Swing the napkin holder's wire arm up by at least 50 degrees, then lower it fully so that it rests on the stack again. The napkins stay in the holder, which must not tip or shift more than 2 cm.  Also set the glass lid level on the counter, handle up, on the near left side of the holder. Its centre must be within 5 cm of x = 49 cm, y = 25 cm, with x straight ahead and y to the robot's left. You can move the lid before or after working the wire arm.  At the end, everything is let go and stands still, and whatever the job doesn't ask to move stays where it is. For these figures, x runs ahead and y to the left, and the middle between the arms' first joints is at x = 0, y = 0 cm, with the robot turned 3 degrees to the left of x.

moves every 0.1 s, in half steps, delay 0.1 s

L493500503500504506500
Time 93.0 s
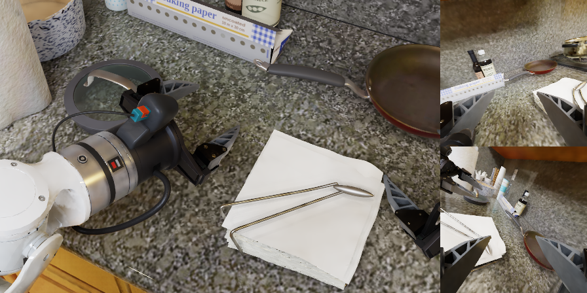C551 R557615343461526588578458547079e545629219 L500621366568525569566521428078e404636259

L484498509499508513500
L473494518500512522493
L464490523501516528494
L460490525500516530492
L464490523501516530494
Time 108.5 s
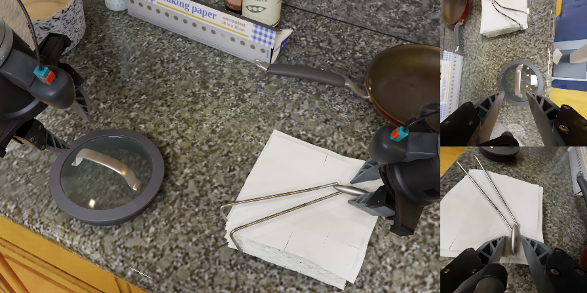C551 R544639345454584530530483594026e562581246 L457617351530594517460528413039e373563290

R503500497
R502496495
R503498497500500500494
R504498498500500500494
R502500499500500500488
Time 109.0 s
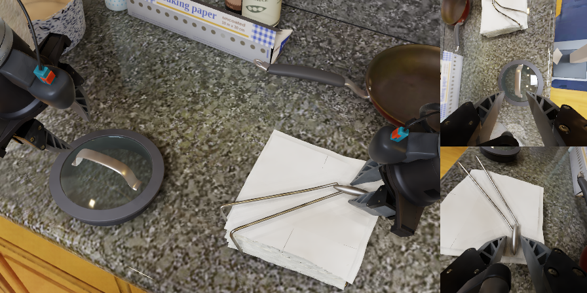C551 R544639344454584529529483594022e563581246 L457617351530594517460528413039e373563290

R503500501502500499488
R503500501502500499491
hold
hold
hold
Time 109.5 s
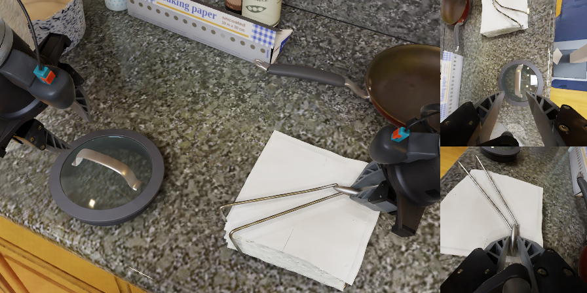C551 R544639344454584530529482594011e563581245 L457617351530594517460528413039e373563290

R500500500500500500505
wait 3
R497488499502500495500
R495478498506500489500
R489462494512500482500
R485452491514500477500
R479448487515498472500e532468461
R475446486516496472500e526462468
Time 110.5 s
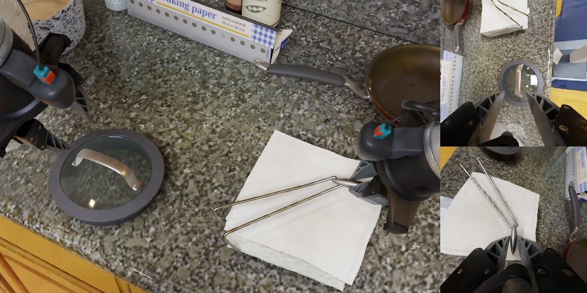C551 R542632343468587537527471592012e569579239 L457617351530594517460528413039e373563290

R471446486516496472500
R469448487514496471500
R463450485514496471500
R459452484516496472500
R456456483516494472500
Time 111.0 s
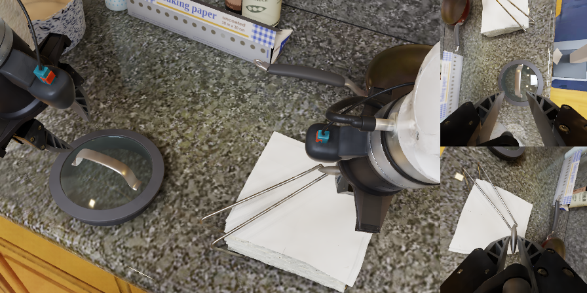C551 R536621340488588547517455588012e573572234 L457617351530594517460528413039e373563290

R455460484514494471500
R459468484511496474500e491454510
R463476489509496481500e491458510
R473482492507496486500
R478486494504496490500
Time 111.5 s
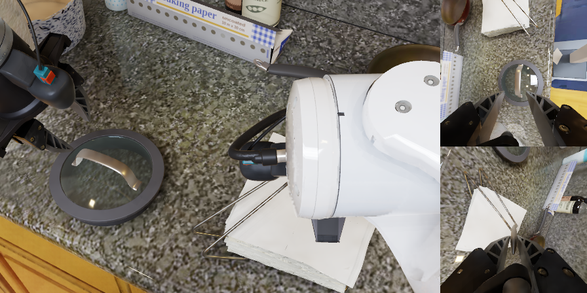C551 R526613336507582557502443582012e572564235 L457617351530594517460528413039e373563290

R485490495503498492500
R488492496504500494500
R486492497503500492500
R483492496503498492500e490472506
R482492494503498492500e492472506
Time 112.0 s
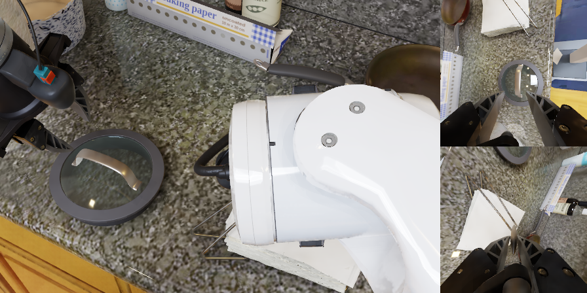C551 R523611335512579560497440580012e570560237 L457617351530594517460528413039e373563290

R486492493501498493500
R490494497
R496498500
hold
hold
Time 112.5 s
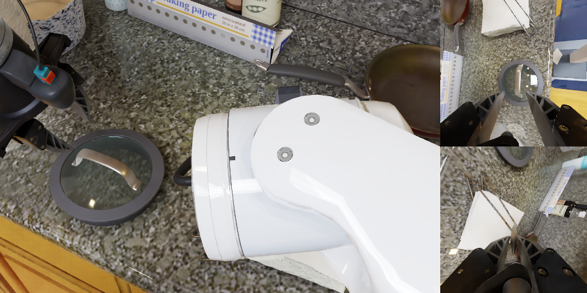C551 R521610334514578561494439579011e569558237 L457617351530594517460528413039e373563290

R509504505498500505500
R521508509495502513500
R538518513491504521500
R545524516489506526500
R550532516486506529500
R550536516484506530500
